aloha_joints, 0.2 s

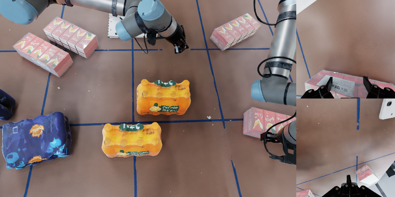R joints 17 -32 71 -48 114 -168, 290 234 123, -12 60 -79, -96 14 25, 0. L joints -62 -130 -49 -104 -116 -17, 721 576 37, -4 31 -95, -25 -92 -29, 88. Camera 852 -4 791, -42 7 -90, 6 100 5
[-1.084, -2.263, -0.853, -1.809, -2.019, -0.289, 1.00, 0.303, -0.567, 1.236, -0.840, 1.990, -2.929, 0.00]

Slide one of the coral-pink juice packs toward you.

[-1.082, -2.128, -1.020, -1.698, -2.091, -0.541, 1.00, 0.303, -0.567, 1.236, -0.840, 1.990, -2.929, 0.00]
